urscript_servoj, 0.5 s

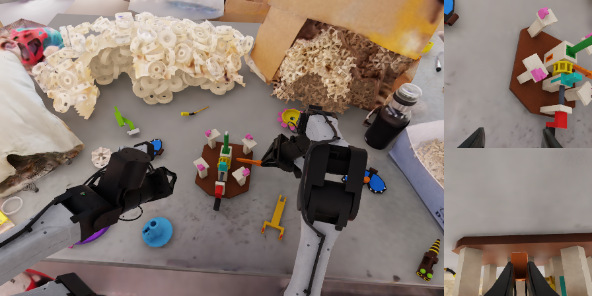R joints -6 133 105 -63 -39 89, 450 -170 49, 5 62 -78, -100 8 0, 11. L joints -29 62 39 -19 -7 -43, 295 90 156, 70 -25 -67, 10 -89 44, 42. Camera -48 -95 761, 60 7 -80, 12 -99 0
servoj([-0.0982, 2.3233, 1.8298, -1.0915, -0.6745, 1.5481]) # right
rq_move(227) # right
servoj([-0.5090, 1.0863, 0.6891, -0.3386, -0.1244, -0.7466]) # left
rq_move(147) # left

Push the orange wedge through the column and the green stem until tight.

servoj([-0.0910, 2.3438, 1.8277, -1.0796, -0.6801, 1.5480]) # right
rq_move(255) # right
rq_move(145) # left
